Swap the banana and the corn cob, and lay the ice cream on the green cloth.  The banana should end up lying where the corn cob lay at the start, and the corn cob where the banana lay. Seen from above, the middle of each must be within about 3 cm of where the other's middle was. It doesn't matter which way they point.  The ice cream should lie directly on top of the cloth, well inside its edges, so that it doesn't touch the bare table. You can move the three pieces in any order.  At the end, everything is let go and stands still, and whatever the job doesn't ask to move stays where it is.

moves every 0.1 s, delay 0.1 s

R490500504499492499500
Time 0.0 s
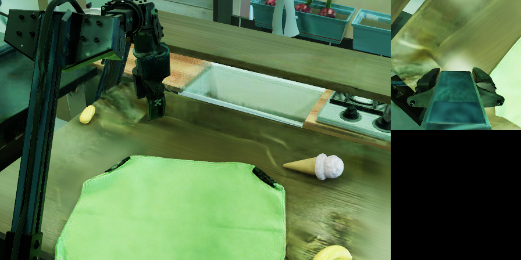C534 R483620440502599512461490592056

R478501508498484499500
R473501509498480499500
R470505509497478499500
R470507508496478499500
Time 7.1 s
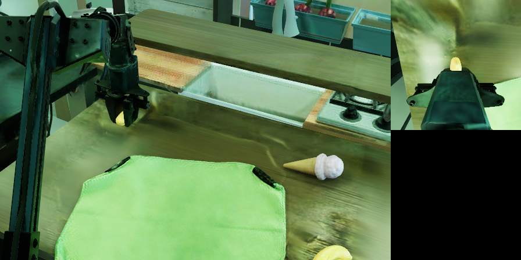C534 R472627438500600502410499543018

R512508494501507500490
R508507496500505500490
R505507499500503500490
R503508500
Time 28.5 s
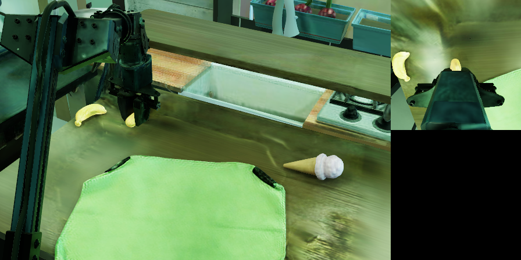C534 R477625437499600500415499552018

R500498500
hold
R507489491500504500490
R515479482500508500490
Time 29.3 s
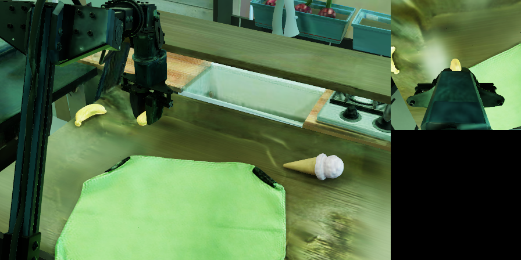C534 R484619428499600499420500560018

R523497478501510499490
R524499475501512500490
R527500470500513500490
R524498477501511499490
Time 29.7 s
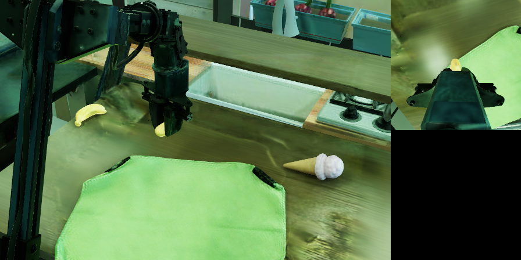C534 R492618419499600499428500569018

R524498477501512500490
R524500474501513500490
R528500469500515500490
R523499476501512499490
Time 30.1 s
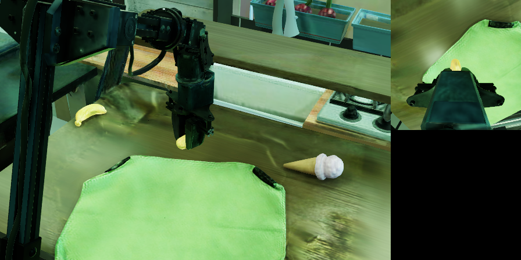C534 R500618410499600500438500579018

R523499476501512499490
R524500472501513500490
R527500469500515500490
R522500476500512500490
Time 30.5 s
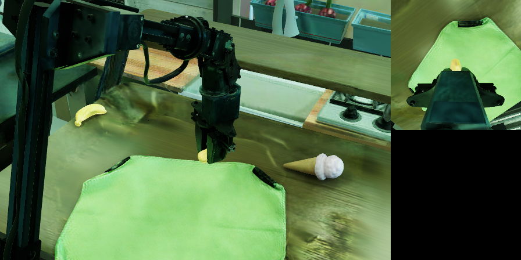C534 R508618401499600500450499587018

R522500476501512500490
R524501471500513500490
R528501467500515499490
R522501475501512499490
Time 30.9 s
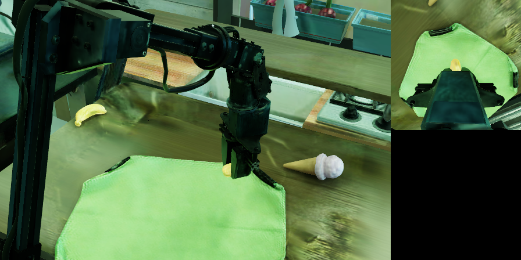C534 R515617394498600500461499592018

R522501474500512499490
R524501471500513500490
R527501467500514500490
R521501472500512500490
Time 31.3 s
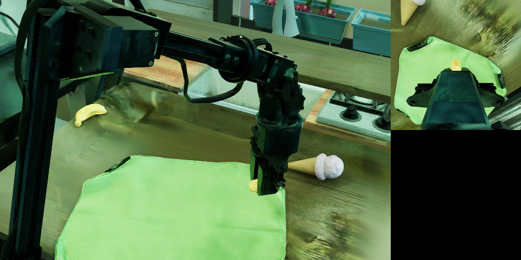C534 R525617383499600501477499597018

R521504473500511500490
R523506470499511500490
R526509467499513500490
R521507474500510499490
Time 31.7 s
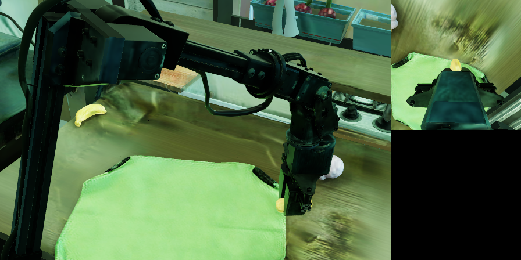C534 R533617374499600502490498600018

R516517480500508500490
R512523484499508500490
R509525486499507501490
R507522487499506502490
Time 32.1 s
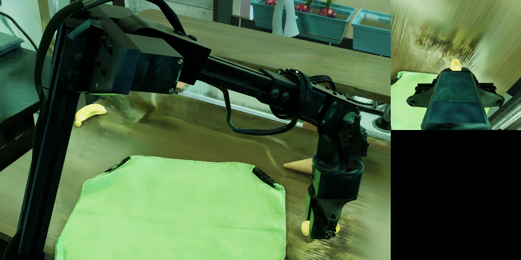C534 R539622368501600503500497600018

R505518490499505501490
R503517493499504501490
R501515496499503501490
R500514498
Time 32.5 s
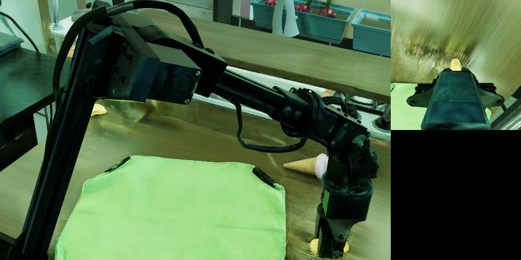C534 R542626365502600502505497600018

R499513498
R499514498
R498513498
R498511497499502501490
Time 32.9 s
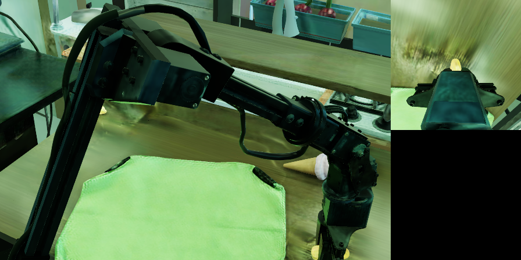C534 R542629366502600503505497600018

R498508498499502501517
R498507498499501501517
R498506498499501501514
R498506498
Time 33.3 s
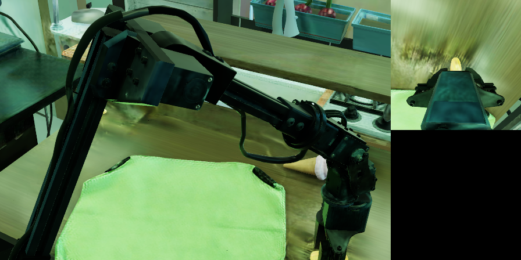C534 R542630365502600502506498600032

R498506498
R499505499
R499503499
hold
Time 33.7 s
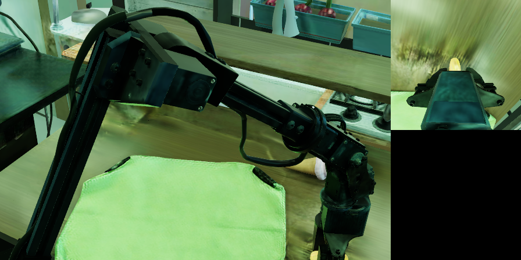C534 R542632365501600502507498600033

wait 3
R501493500
R503486501
R503473503501500500510
R503462504501501499510
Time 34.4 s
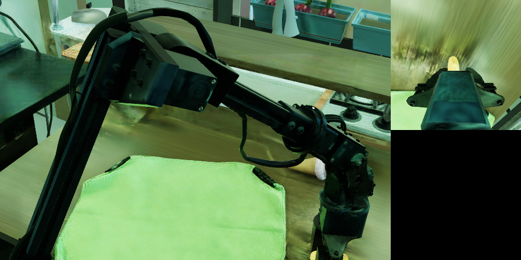C534 R541632365499600501507499600033

R506463517502504497512
R509469529502506495507
R507475537502505496500
R501485528
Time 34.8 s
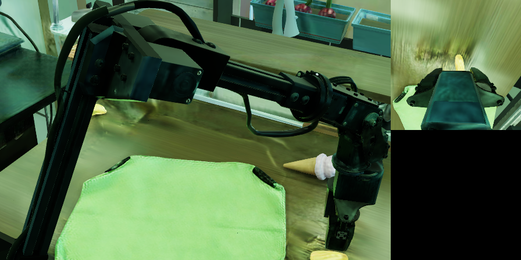C534 R544619369501600502518498598048

R500492530501501499508
R502497535501505499508
R504499542502505499505
R500501533501502500500
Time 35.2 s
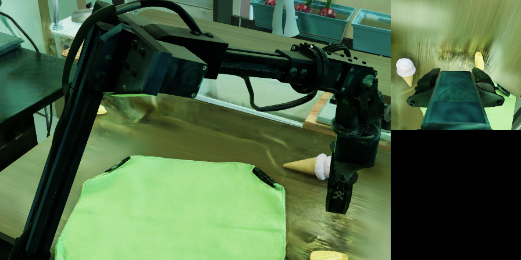C534 R546615380505600504526494596055

R499502533501502500500
R501501537502505500500
R502502540502505499500
R499503532501502500500
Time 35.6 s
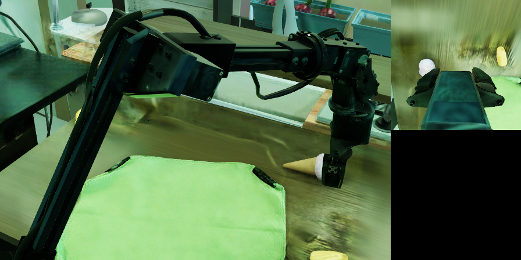C534 R549614392508599507535491593055

R497506527500501501500
R499507523501501500500
R499507520501501500500
R498507517
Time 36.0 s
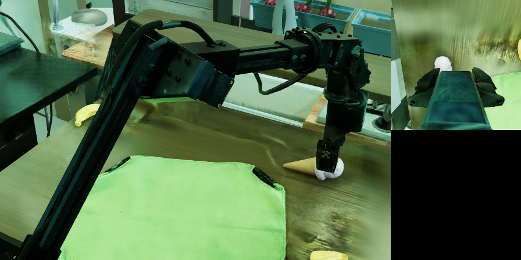C534 R549616400508599508538490592055

R498504515500500501500
R498503513500500501500
R497504511500500500500
R497503511501500500500
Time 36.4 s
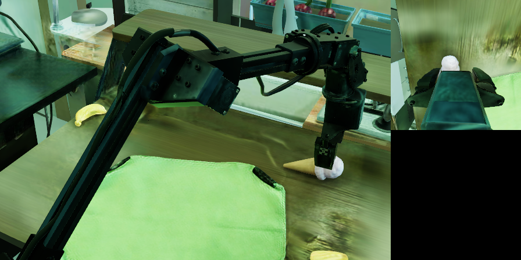C534 R550618404508599508541489591055

R498502511501500500500
R499501511
R498500508
R496500505
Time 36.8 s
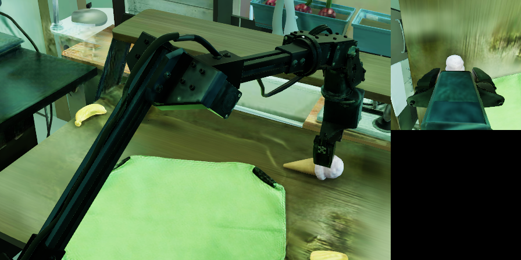C534 R550619407509599509542488590055

R496499504
R497498504
R497498503
R497499503
R497498503
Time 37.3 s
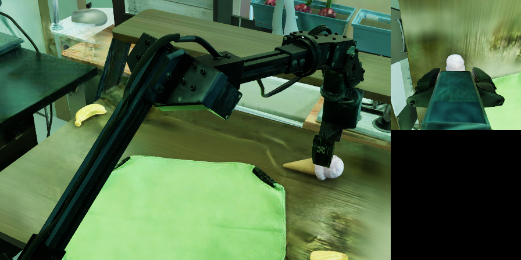C534 R550619407508599509542489590055

R498498502
hold
hold
hold
